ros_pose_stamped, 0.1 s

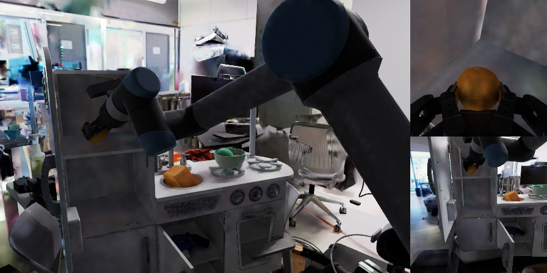R 833 252 473, 86 4 -51, 15 -97 17, 51. Camera -11 604 642, 72 -66 -21, -68 -74 0
pose: {position: {x: 0.8329, y: 0.2520, z: 0.4730}, orientation: {x: 0.862, y: 0.108, z: 0.493, w: 0.039}}
gripper: {position: 0.0514}

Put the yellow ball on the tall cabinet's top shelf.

pose: {position: {x: 0.8846, y: 0.2691, z: 0.4609}, orientation: {x: 0.837, y: 0.042, z: 0.544, w: -0.030}}
gripper: {position: 0.0113}
